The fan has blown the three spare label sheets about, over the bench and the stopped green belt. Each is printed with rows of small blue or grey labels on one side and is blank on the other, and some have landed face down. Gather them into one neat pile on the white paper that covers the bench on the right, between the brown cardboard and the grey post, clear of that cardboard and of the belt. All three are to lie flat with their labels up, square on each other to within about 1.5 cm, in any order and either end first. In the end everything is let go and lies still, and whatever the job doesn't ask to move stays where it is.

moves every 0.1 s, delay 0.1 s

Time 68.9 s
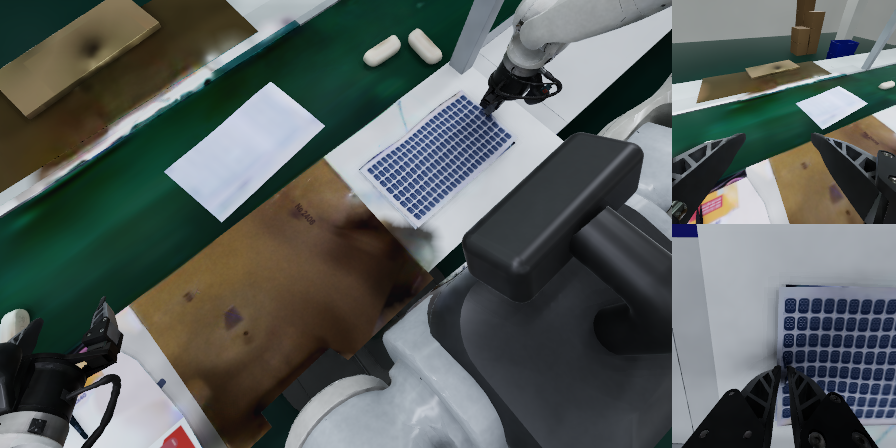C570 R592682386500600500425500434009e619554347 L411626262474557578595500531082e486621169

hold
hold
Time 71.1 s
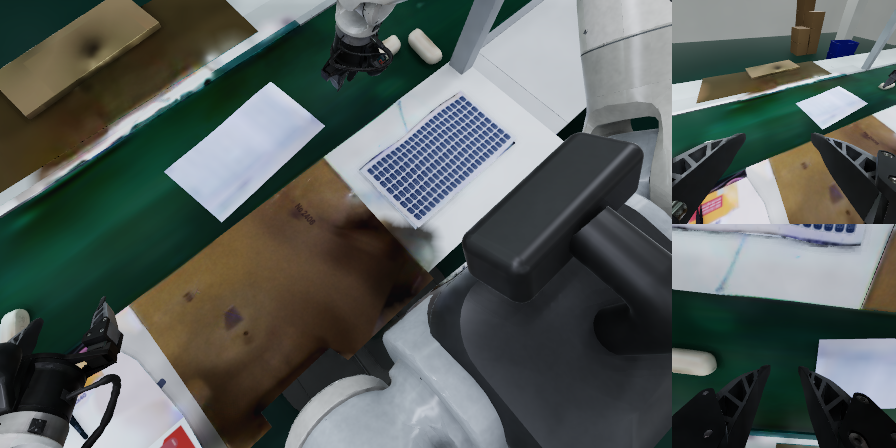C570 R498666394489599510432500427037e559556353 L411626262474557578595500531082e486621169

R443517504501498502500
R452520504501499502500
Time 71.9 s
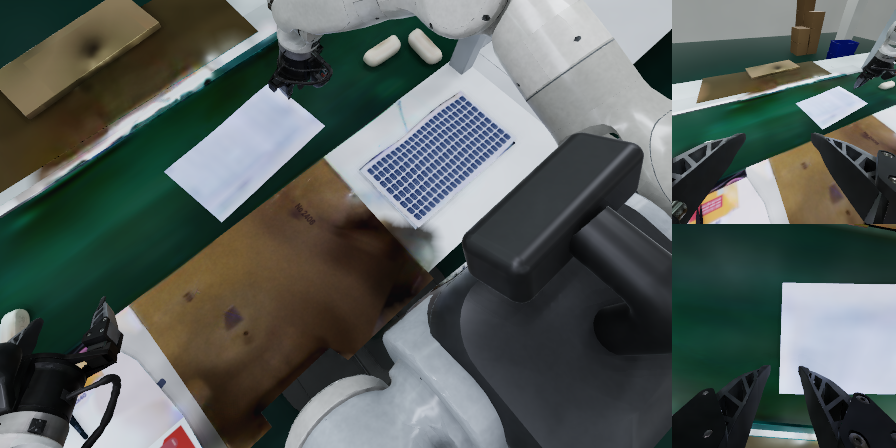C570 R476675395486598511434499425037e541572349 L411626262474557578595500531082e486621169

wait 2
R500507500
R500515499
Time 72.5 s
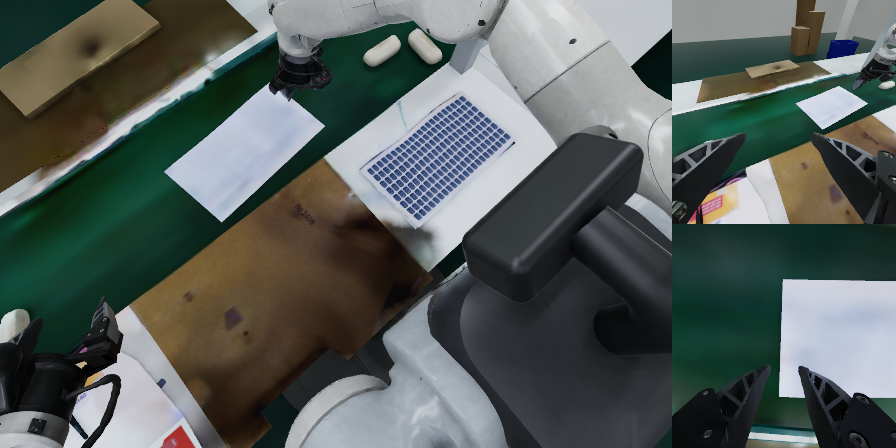C570 R476678395486598512434499425037e541575349 L411626262474557578595500531082e486621169

R501519499
R501512499e492507494
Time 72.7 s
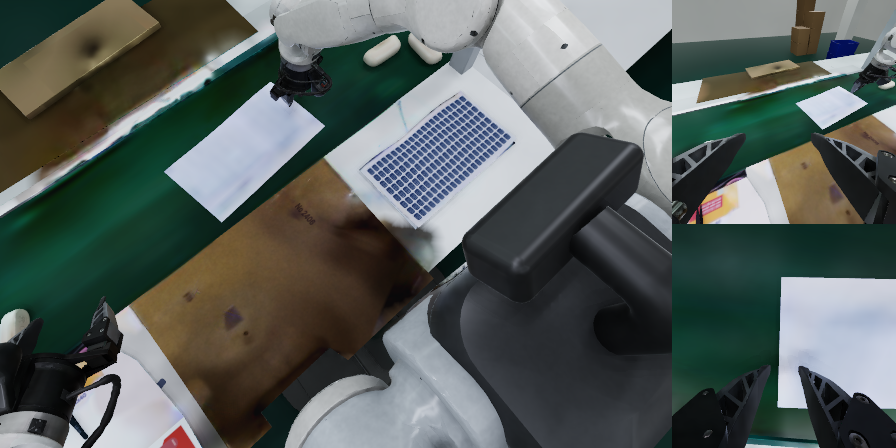C570 R476683395486598511434499425037e540578348 L411626262474557578595500531082e486621169

R500504500500500499464e493502494
R502501502501500498464
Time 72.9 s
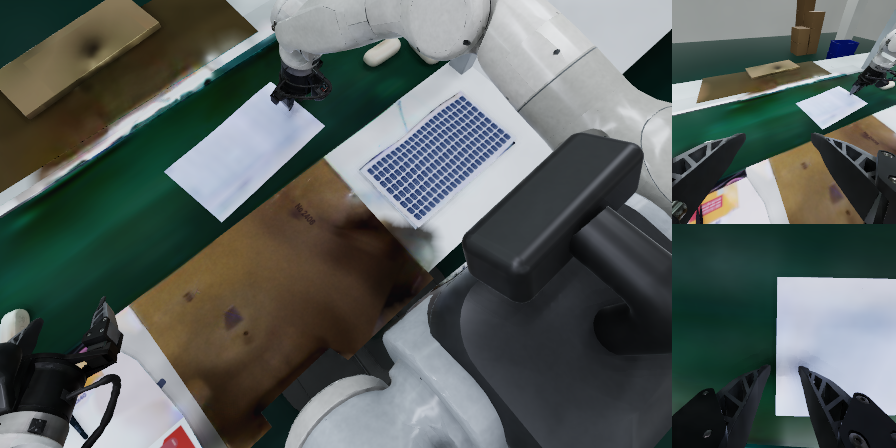C570 R475685394486598511434499425022e538579347 L411626262474557578595500531082e486621169

R501500501501500500478
R501501499500500500492
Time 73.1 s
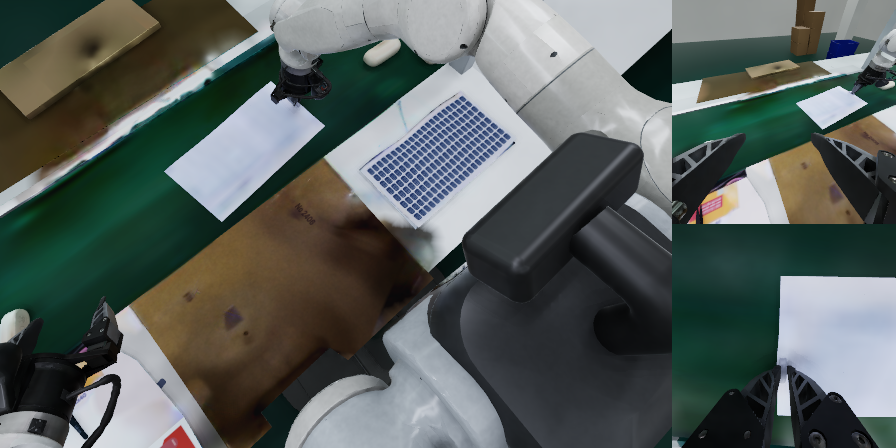C570 R476685395486598512434500425009e538579347 L411626262474557578595500531082e486621169

R501501500500500499492
R501500501500500500492
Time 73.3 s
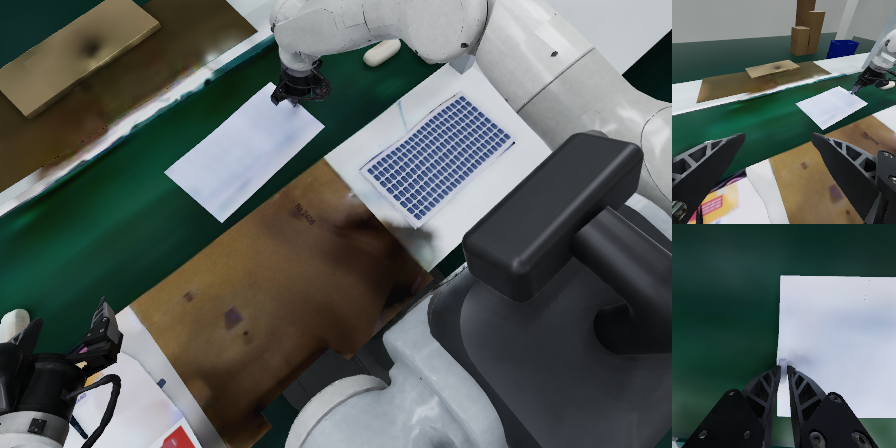C570 R476685395487598512434500425009e538579347 L411626262474557578595500531082e486621169

hold
hold
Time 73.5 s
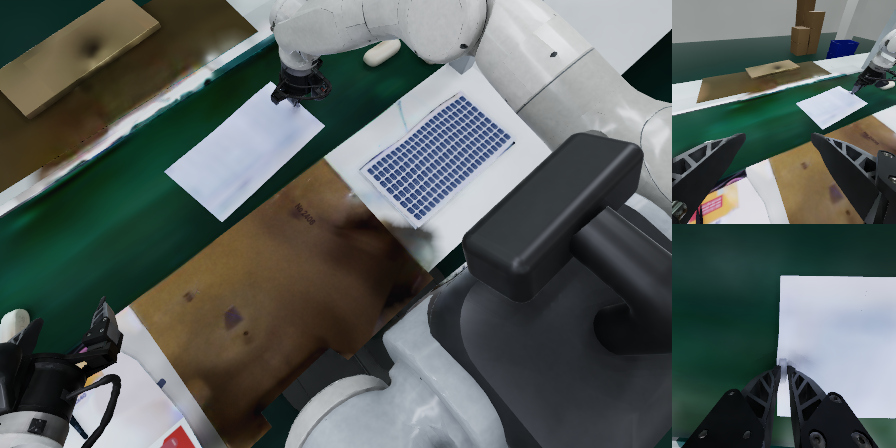C570 R476685394487598512434500425009e538579347 L411626262474557578595500531082e486621169

hold
hold
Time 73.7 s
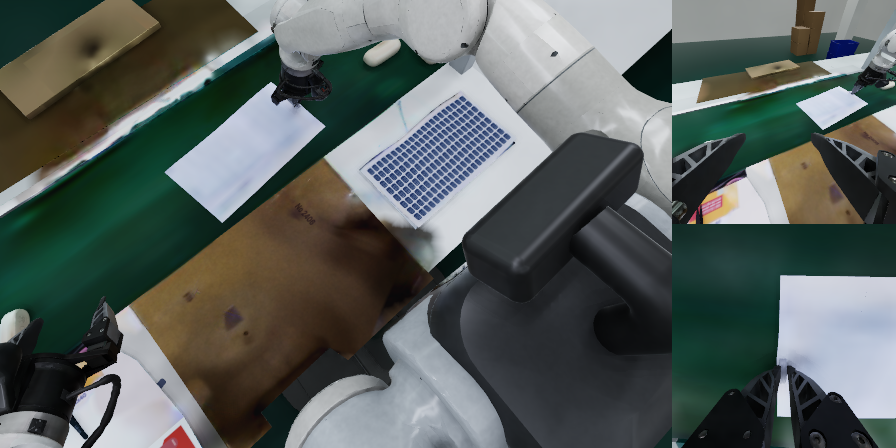C570 R476685395487598512434500425009e538579347 L411626262474557578595500531082e486621169

R501493500
R502485499500500499492
R512471496503501497492
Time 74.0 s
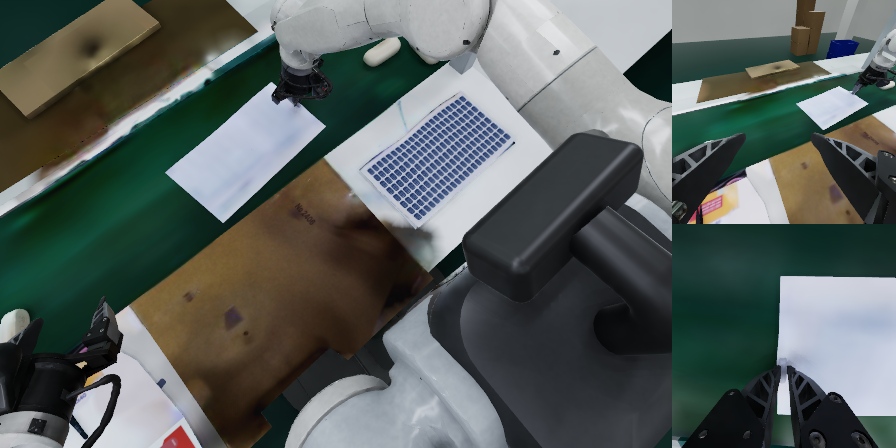C570 R476683394487598512434500425009e539576347 L411626262474557578595500531082e486621169

R521463493505501496492
R535456487508501493492
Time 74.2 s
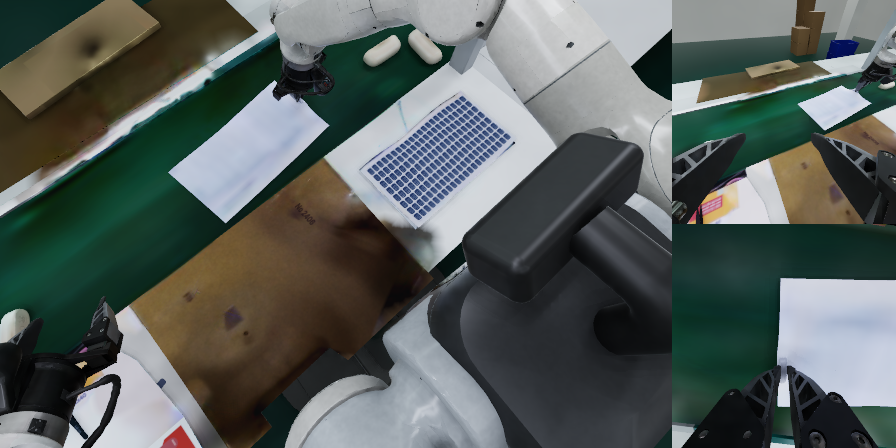C570 R479677394489598514433504426009e540569347 L411626262474557578595500531082e486621169

R546453484510502490492e515435479
R552453480511502489492
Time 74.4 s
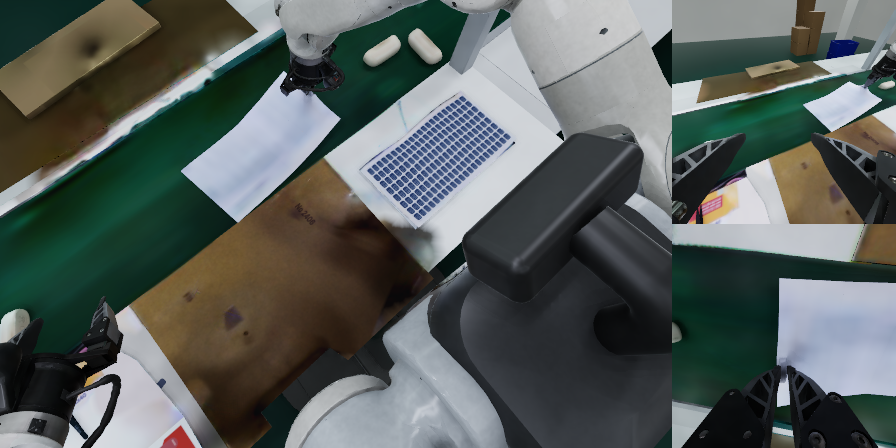C570 R487668391495598521432512427009e543557344 L411626262474557578595500531082e486621169

R554455481512501488492
R556457479511501487492
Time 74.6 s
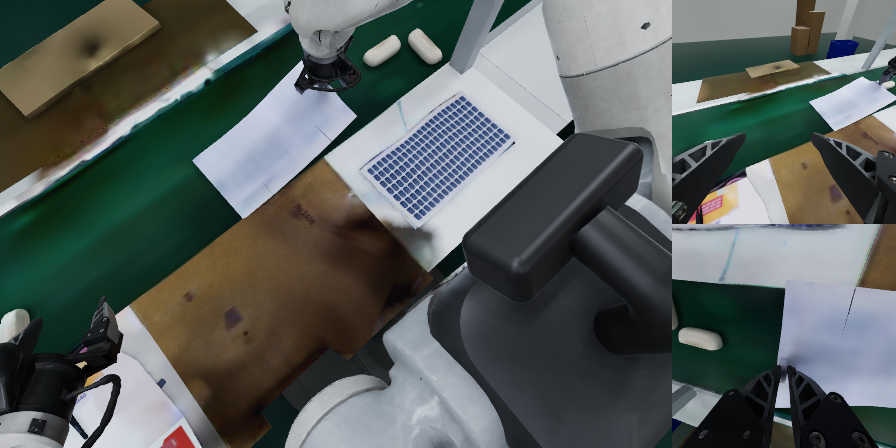C570 R498659388503596529433523430009e547544338 L411626262474557578595500531082e486621169

R555456480512502488492
R554456481512502488492
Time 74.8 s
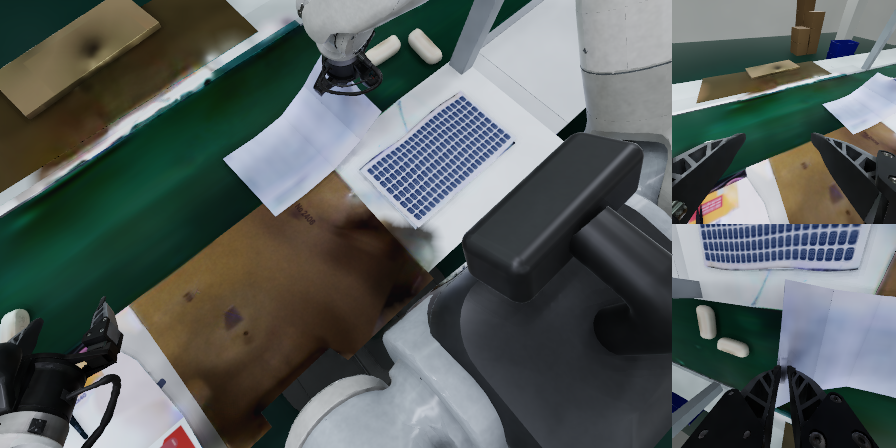C570 R509650383512592537434535433009e550535331 L411626262474557578595500531082e486621169

R554456481512502488492
R555457484512502489492
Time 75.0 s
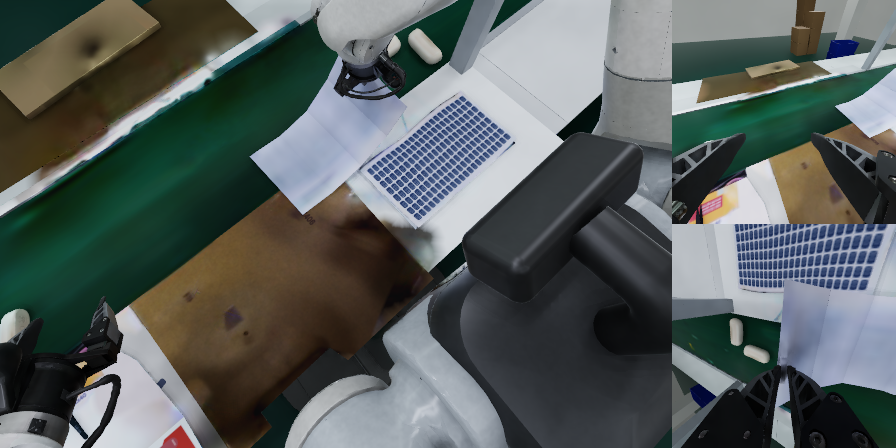C570 R523639378523586546438549439009e554525320 L411626262474557578595500531082e486621169

R555457485511502489492
R557461493509502490492e532479469
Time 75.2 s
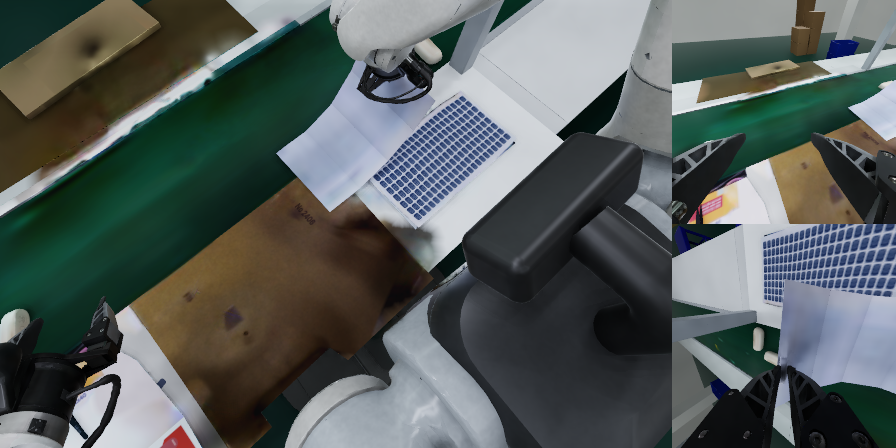C570 R534630375530580552441558444009e559520312 L411626262474557578595500531082e486621169

R559464500508501491492e538482476
R563469507506501494492
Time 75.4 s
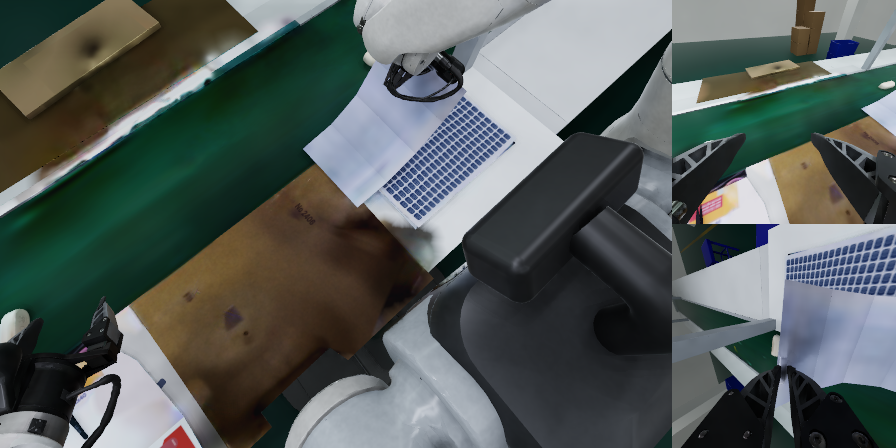C570 R546623376535574557445566448009e567516307 L411626262474557578595500531082e486621169

R564471512505501495492
R566473514504501496492
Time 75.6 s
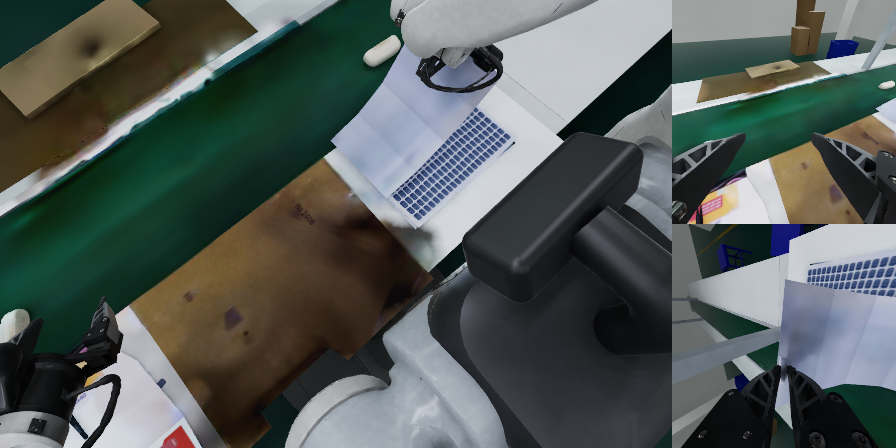C570 R556618378537571559447569450009e574514305 L411626262474557578595500531082e486621169

R565473515504501496492
R565474514504502496492
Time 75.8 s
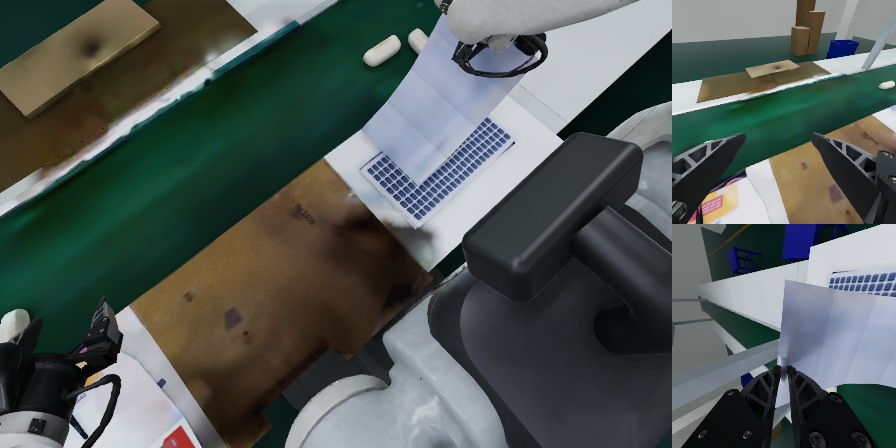C570 R569612382540568562450573452009e584513302 L411626262474557578595500531082e486621169

R564474514504502497492
R562477518503502498492
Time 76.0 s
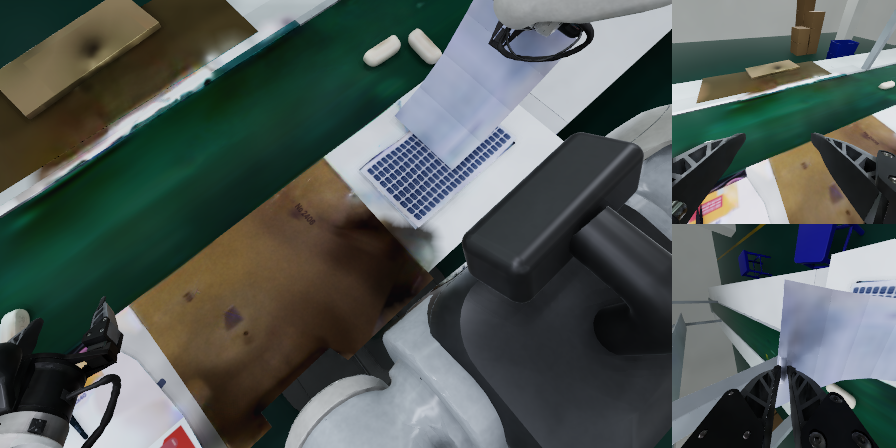C570 R583606385542564564453576455009e596514299 L411626262474557578595500531082e486621169

R559480522502502498492
R539487515
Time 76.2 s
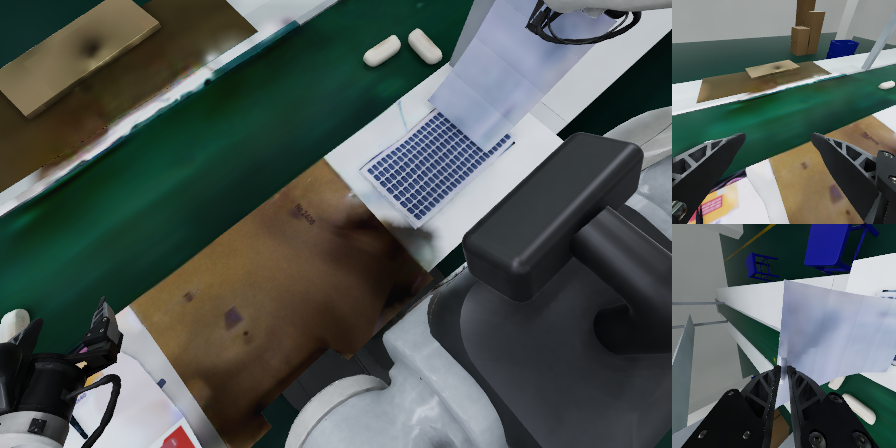C570 R595601390544562565455578456009e606516296 L411626262474557578595500531082e486621169

R520494507e499499488
R491503490499500502492e473490485
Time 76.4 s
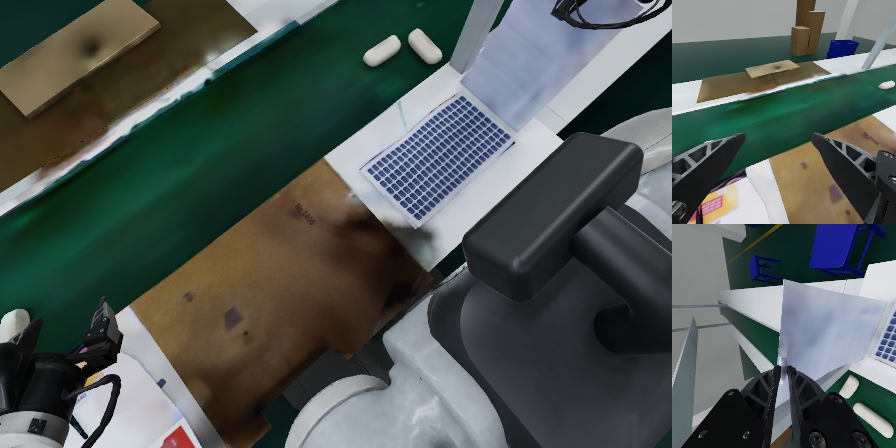C570 R602599392544562565454578457009e610517294 L411626262474557578595500531082e486621169

R472508475499500502492
R455518466497499502492
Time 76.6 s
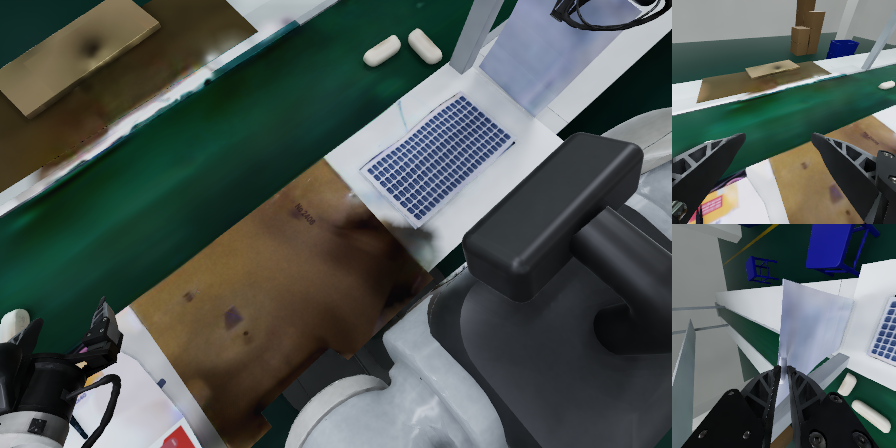C570 R597601387543564564451576457009e604515291 L411626262474557578595500531082e486621169

R449522463496499502492
R449530465495498503492
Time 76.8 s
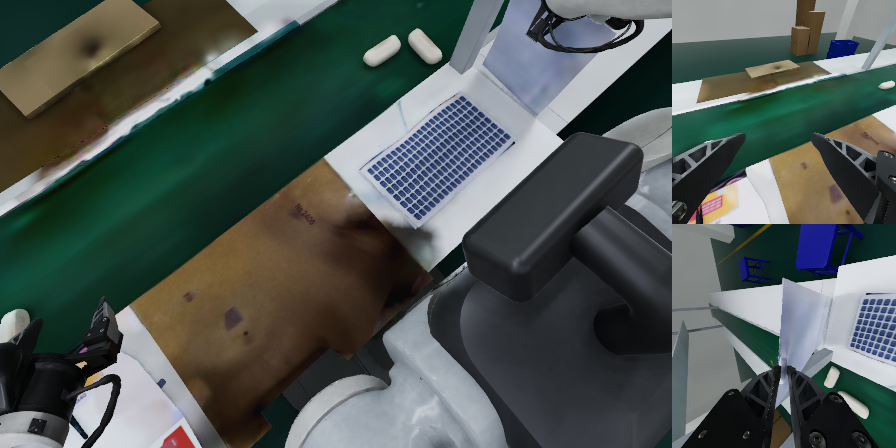C570 R586606379542567561449573455009e596514290 L411626262474557578595500531082e486621169

R451536467495498505492
R452540468493498506492
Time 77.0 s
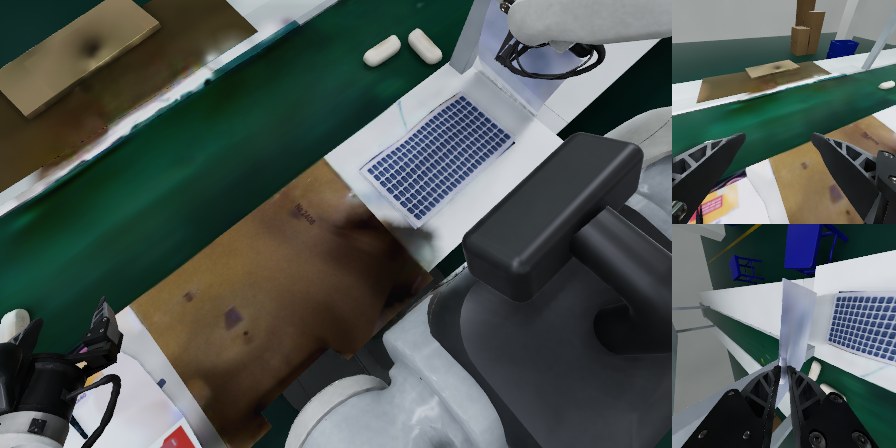C570 R578611374539570560446570453009e590513290 L411626262474557578595500531082e486621169

R453542469493498506492
R455544469492498507492
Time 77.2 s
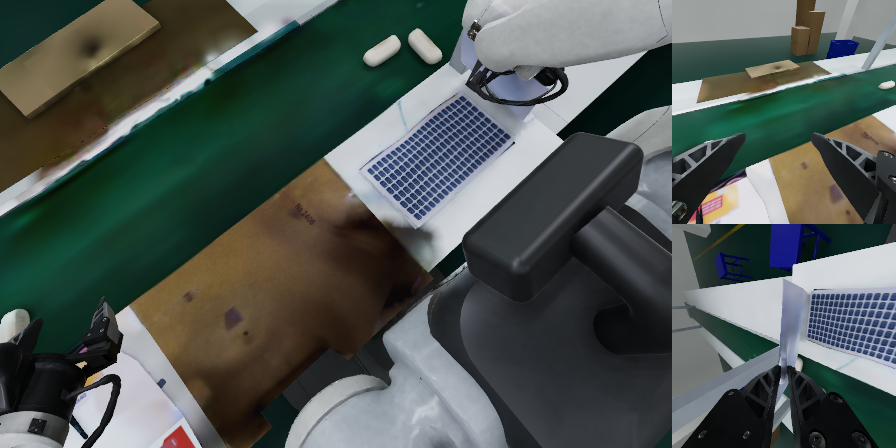C570 R568619368535575556442564450009e582512292 L411626262474557578595500531082e486621169

R456545469490498508492
R459548467488499512492
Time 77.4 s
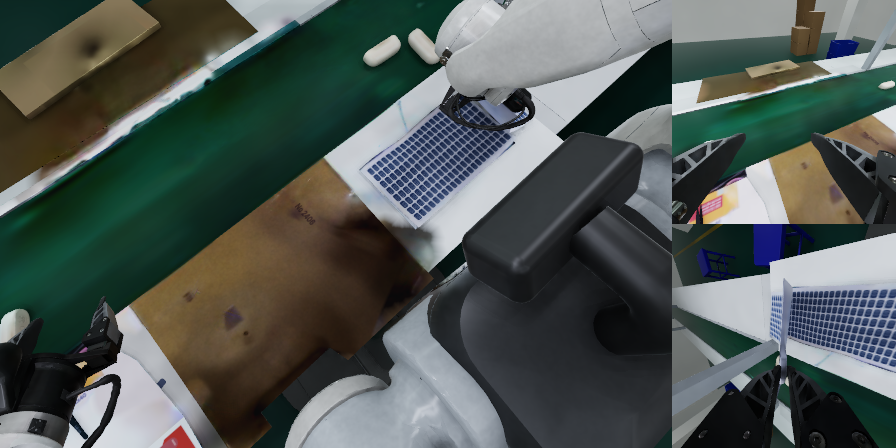C570 R559628361530580552439558445009e575513297 L411626262474557578595500531082e486621169

R462550466486499514492
R467552465484499515492
